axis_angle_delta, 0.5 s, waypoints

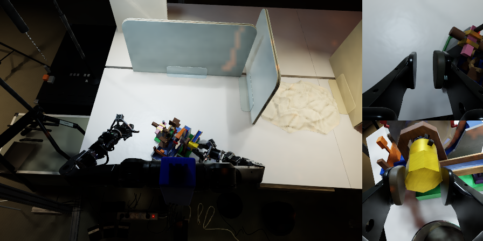R 263 -91 119, 40 88 -26, 81 -47 -35, 43. L 319 271 238, 67 -19 -72, -9 -98 17, 21. Camera -200 -13 1278, 48 1 -88, 4 -100 1

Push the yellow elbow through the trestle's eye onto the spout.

right position: -0.4 0.1 -0.2; rotation: 0.53 0.82 0.21 1.0; gripper: 2.8
left position: 0.0 0.0 0.0; gripper: 2.2
